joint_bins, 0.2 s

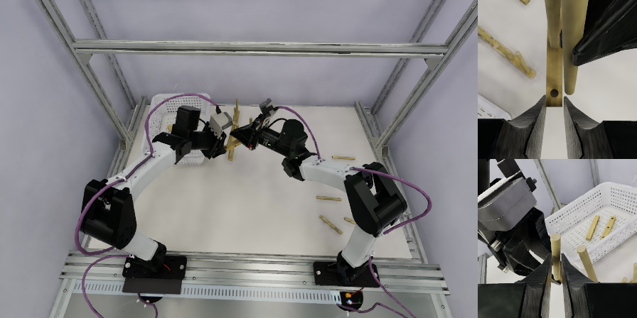R joints 34 101 60 47 -29 23, 369 61 272, 44 89 10, 86 -39 -35, 8. L joints -20 85 66 -20 29 21, 360 102 194, 48 -67 -56, -82 -58 0, 17. Camera -181 15 928, 56 3 -83, 4 -100 -1

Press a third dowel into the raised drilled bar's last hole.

131 128 128 128 137 129 0 128 128 128 128 128 128 0
